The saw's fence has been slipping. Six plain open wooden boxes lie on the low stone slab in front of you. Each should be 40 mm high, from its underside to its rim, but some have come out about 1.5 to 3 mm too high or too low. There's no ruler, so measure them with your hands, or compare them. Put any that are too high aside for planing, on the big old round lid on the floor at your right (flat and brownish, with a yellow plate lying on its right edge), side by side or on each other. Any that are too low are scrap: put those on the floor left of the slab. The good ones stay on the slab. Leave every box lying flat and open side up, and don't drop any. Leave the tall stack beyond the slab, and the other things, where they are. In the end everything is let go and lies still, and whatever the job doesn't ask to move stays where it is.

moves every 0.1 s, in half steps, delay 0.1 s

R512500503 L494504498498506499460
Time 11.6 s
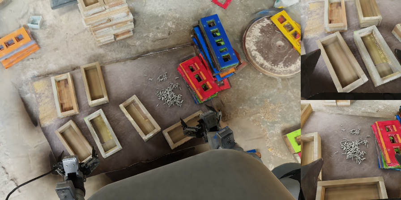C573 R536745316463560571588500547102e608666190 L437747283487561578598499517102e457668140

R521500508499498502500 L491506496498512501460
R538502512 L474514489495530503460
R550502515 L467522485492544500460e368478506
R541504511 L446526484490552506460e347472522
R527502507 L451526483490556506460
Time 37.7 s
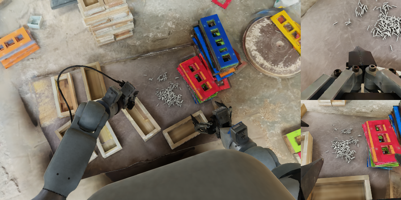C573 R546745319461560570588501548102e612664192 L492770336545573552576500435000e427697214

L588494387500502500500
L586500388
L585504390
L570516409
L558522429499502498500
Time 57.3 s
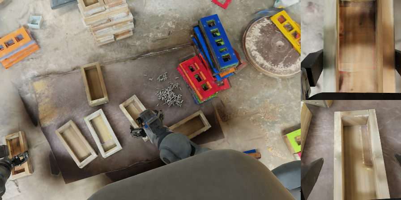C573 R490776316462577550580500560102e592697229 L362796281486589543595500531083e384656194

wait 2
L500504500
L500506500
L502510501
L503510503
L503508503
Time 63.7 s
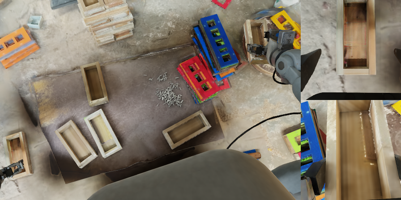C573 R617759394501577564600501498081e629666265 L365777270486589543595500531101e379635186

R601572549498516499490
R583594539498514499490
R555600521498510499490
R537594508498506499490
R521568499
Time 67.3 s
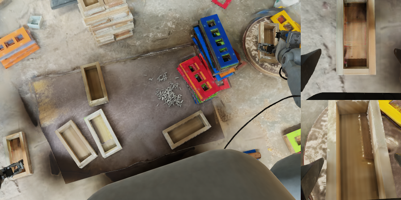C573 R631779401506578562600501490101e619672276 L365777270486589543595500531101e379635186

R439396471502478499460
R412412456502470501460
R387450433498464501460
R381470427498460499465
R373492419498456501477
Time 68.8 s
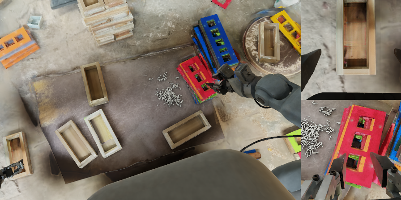C573 R552764346453581536560500580037e637654263 L365777270486589543595500531101e379635186

R376500420498460499500
R376498420499458502500
R379500418499460502500
R379500418498460499500
R377500418500458500500
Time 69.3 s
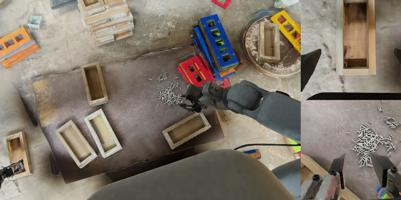C573 R522765325445582515527501596037e630664267 L365777270486589543595500531101e379635186

R378498422500460500500
R381500419498460499500
R378498420500458500500
R382502421502458501500
R385504420500460500500
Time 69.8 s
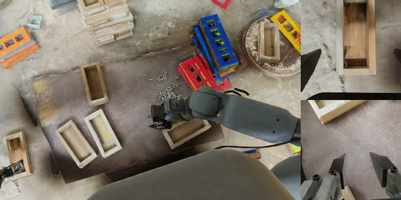C573 R492766304444583494489500599037e614676277 L365777270486589543595500531101e379635186

R387506420501460498500
R388510425501460498500
R391514426501462498500
R414526442502468499500
R432534453502474499500
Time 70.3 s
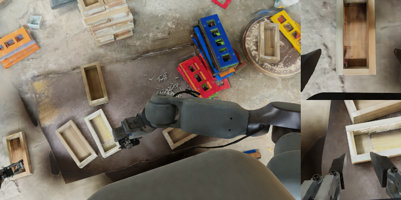C573 R464768284450583475456500590037e591686288 L365777270486589543595500531101e379635186

R465536476501486498500
R484530490e473514491
R499520502e490510489
R497506497
R495498503
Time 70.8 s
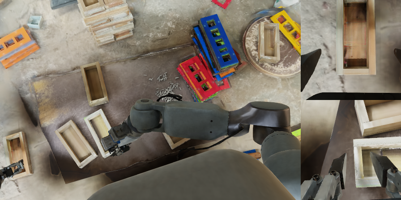C573 R460774281453584472451501587037e582689289 L365777270486589543595500531101e379635186

R496498501
R496498501
hold
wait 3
R499514496
R498526491
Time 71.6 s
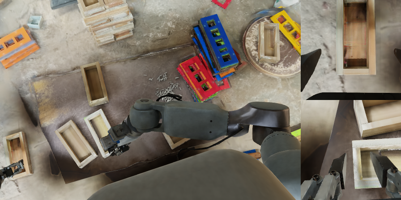C573 R459776281452583473451500587037e581689288 L365777270486589543595500531101e379635186

R500540492
R501550496
R504540499
R506528500
R502512499501500498463
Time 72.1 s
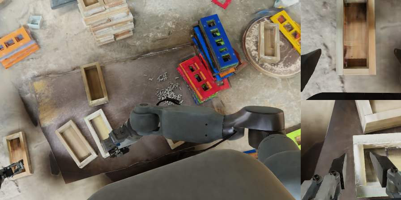C573 R458784280452583473451500587037e579691287 L365777270486589543595500531101e379635186

R501506498501500498463
R501502498500500500476
R502502499500500500488
R502502499500500500488
R502502499500500500488
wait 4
R502484499
R504466501
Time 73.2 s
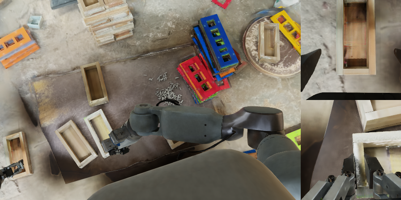C573 R459784280453584473451501587013e581690287 L365777270486589543595500531101e379635186

R510422509499502502490
R517388521499508502490
R540388544501516502490
R558400555501520504490
R585436570501526502490
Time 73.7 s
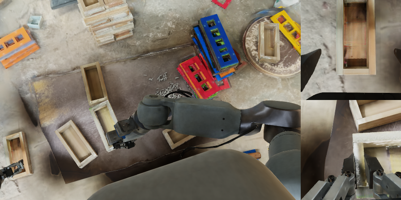C573 R469763288451584478461502592013e594684287 L365777270486589543595500531101e379635186

R595458579501530502490
R607480582502534501490e596464451
R607488586502534501490e586462448
R607492582499534502490
R607494588501534502490
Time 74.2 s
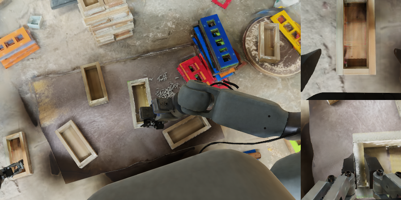C573 R496758309446584494490501599013e616674278 L365777270486589543595500531101e379635186

R609494589502534501490
R611496589501534498490
R614496592501534498490
R614496592502534501490
R617498591502534501490
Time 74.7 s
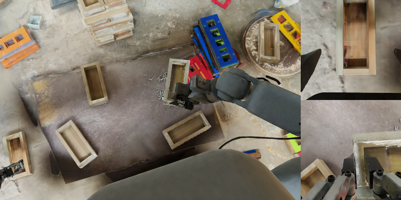C573 R524757331446583511520501598013e630663270 L365777270486589543595500531101e379635186

R617500589501536498490
R616498593501536498490
R614496592501534498490
R618498593501534498490
R618496593502534499490
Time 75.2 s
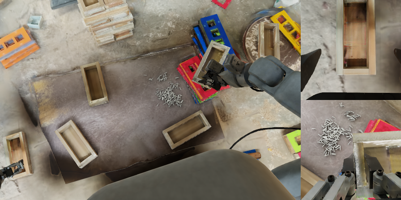C573 R552757353452584526549501587013e636655267 L365777270486589543595500531101e379635186

R620496594502536499490e507482504
R618496591502536499490e504488509
R620496594502534499490
R617494595500534500490
R616494595500536500490
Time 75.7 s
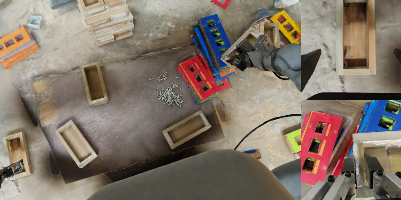C573 R585757377464584541576501565013e635655270 L365777270486589543595500531101e379635186

R616496593502536501490
R611514589502534501490
R609530587500534500490
R579552560500526500490
R556562540500518500490
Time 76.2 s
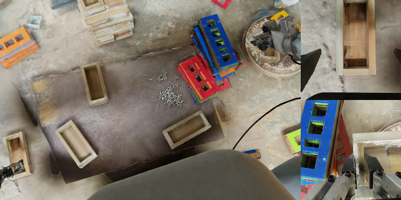C573 R608763396476583549590500545013e628662275 L365777270486589543595500531101e379635186

R526554517499508502490
R514534510
R509512506
hold
R499496504
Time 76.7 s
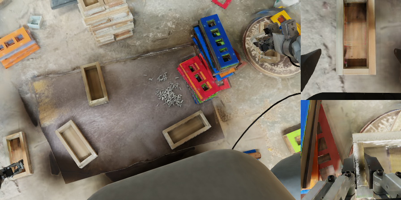C573 R611772398477584550591501541013e622667280 L365777270486589543595500531101e379635186

R497496503
R498498501
R499498502
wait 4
R500502500
R500506500
R500508500
R499510498
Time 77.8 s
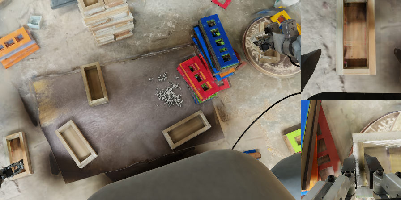C573 R611772398476583550591501541013e622667280 L365777270486589543595500531101e379635186

R500510500
R500512500
R499510498
R499510498
R500500500
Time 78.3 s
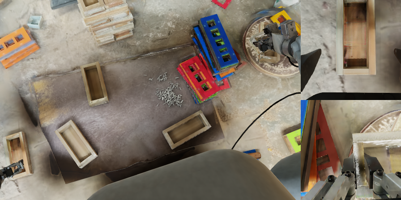C573 R611773399476583550591501541013e621668281 L365777270486589543595500531101e379635186

R500500500
hold
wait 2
R501502498500500500524
R501502498500500500524
R501502498500500500520
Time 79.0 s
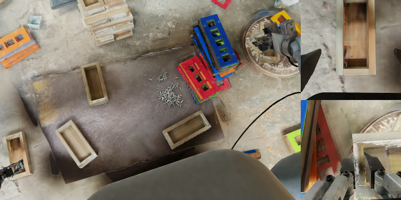C573 R611773399476583550591501542031e621668281 L365777270486589543595500531101e379635186

R501502498500500500506
R501486498
R500468500
R506430491
R508406479
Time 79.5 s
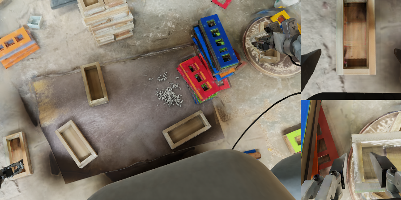C573 R612767397477583550591501541036e625664278 L365777270486589543595500531101e379635186

R513416466502498499540
R508436455502498501540
R505466456498498499540
R505478472500498500535e526454486
R497490487500498500524e513470497
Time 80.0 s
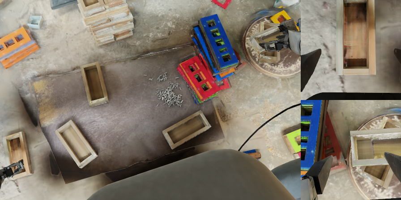C573 R616752389476583551591501541089e636652269 L365777270486589543595500531101e379635186

R502502492499498498512
R495504497
R496502499
hold
hold
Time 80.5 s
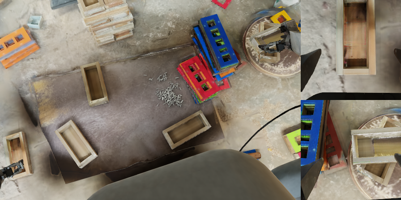C573 R616752388477583550591500541101e638650269 L365777270486589543595500531101e379635186

hold
hold
hold
hold
hold
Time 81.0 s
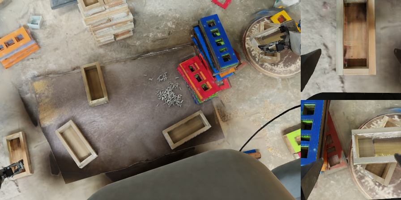C573 R616752388477583550591500541101e637650269 L365777270486589543595500531101e379635186

hold
hold
hold
hold
hold
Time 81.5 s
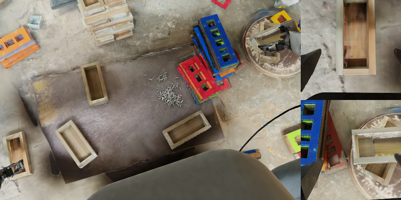C573 R616752388477583550591500541101e637650269 L365777270486589543595500531101e379635186

done
